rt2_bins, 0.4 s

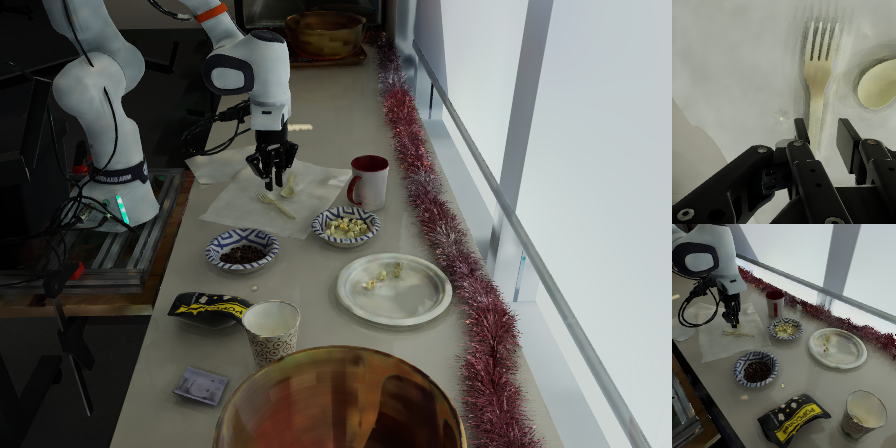R 354 -22 66, -2 1 -100, 75 66 -1, 26. Camera 463 -1282 738, 2 85 -53, 100 -3 0

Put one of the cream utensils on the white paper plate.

0 128 128 128 128 128 129 178
